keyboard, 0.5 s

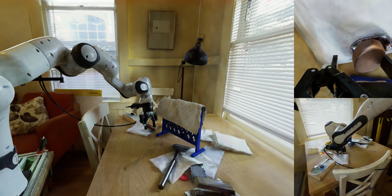R 26 402 905, 13 95 -28, 76 8 64, 74. Camera 430, 0 21 98, 100 -1 0

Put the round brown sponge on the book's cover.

> d1 w1 x1
